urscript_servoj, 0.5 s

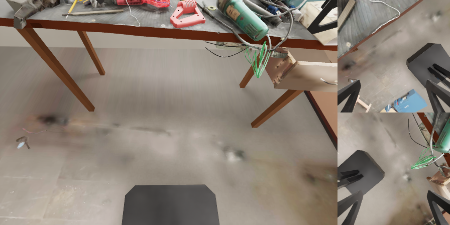R joints -84 65 66 -110 -96 5 88, 513 -269 182, 23 27 -94, 76 -65 0, 99. L joints 98 -38 -94 68 96 -11 -82, 691 232 144, 15 -13 -98, -65 -76 0, 99. Torso joints 12. Base. Camera 217 25 329, 50 -1 -87, -1 -100 1
servoj([-1.4723, 1.1357, 1.1484, -1.9113, -1.6739, 0.0846, 1.5407]) # right
rq_move(2) # right
servoj([1.7039, -0.6579, -1.6334, 1.1814, 1.6740, -0.1836, -1.4261]) # left
rq_move(2) # left
set_torso([0.012])
set_base([0.000, 0.000, 0.0000])

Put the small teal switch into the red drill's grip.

set_base([0.023, -0.008, 0.0000])
